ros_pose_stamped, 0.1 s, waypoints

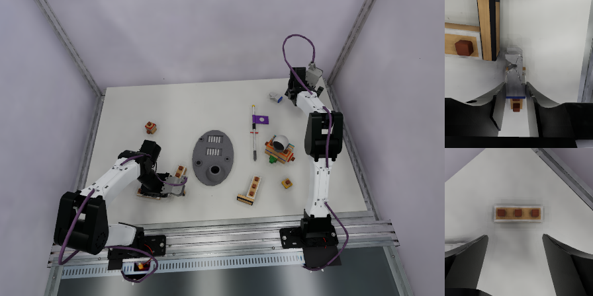R 595 -397 68, 60 -54 -59, -67 -74 0, 87. L 188 241 41, -7 -24 -97, -97 24 1, 30. Camera -179 4 974, 50 -2 -86, -6 -100 -1
right_pose: {position: {x: 0.5945, y: -0.3971, z: 0.0680}, orientation: {x: 0.831, y: -0.322, z: 0.425, w: 0.162}}
right_gripper: {position: 0.0866}
left_pose: {position: {x: 0.1878, y: 0.2411, z: 0.0413}, orientation: {x: 0.612, y: -0.780, z: 0.074, w: 0.105}}
left_gripper: {position: 0.0298}

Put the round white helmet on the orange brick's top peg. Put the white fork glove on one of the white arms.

right_pose: {position: {x: 0.5945, y: -0.3971, z: 0.0681}, orientation: {x: 0.829, y: -0.324, z: 0.426, w: 0.164}}
left_pose: {position: {x: 0.1809, y: 0.2441, z: 0.0288}, orientation: {x: 0.609, y: -0.782, z: 0.073, w: 0.109}}
left_gripper: {position: 0.0009}
